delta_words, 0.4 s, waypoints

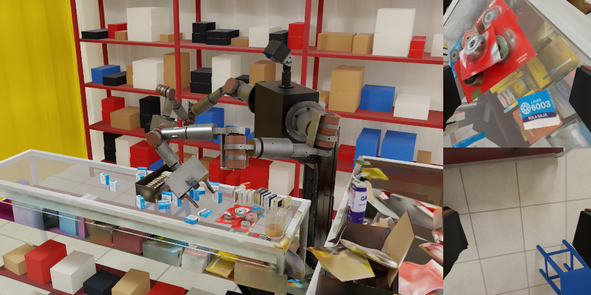R -331 787 2207, -23 97 -10, -84 -14 52, 72. L -65 717 1427, 64 74 -21, -74 51 -45, 72. Camera 801, 0 34 94, 100 0 0

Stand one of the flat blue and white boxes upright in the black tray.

R left 1 up 2 near 2 tipaway 0 L left 34 down 4 near 22 tipnear 25 ccw 18 tipleft 8 close 1
